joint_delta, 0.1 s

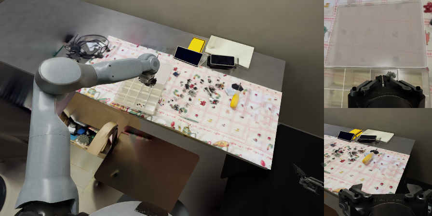R joints -128 29 104 113 64 -35 -34, 418 -446 234, 75 31 -58, 38 -93 -1, 101. L joints 140 61 -82 -66 -152 37 -46, 653 274 20, 25 18 -95, 8 -98 -16, 4. Camera 137 -9 879, 42 16 -89, 35 -94 0

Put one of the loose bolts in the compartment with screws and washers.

L498502501498498499494515
